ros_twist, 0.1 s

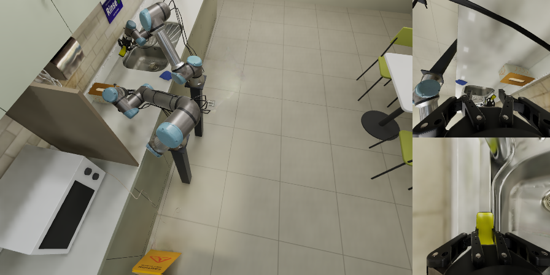R 730 -498 57, 53 0 -85, -85 -1 -53, 34. L 346 148 278, 23 -67 -71, 94 33 0, 71. Camera -353 928 1293, 10 -47 -87, -98 -21 0

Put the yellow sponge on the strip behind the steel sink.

right_twist: {linear: {x: 0.011, y: 0.000, z: -0.018}, angular: {x: 0.00, y: 0.00, z: 0.00}}
right_gripper: {position: 0.000}
left_twist: {linear: {x: 0.000, y: 0.000, z: 0.000}, angular: {x: 0.00, y: 0.00, z: 0.00}}
left_gripper: {position: 0.070}
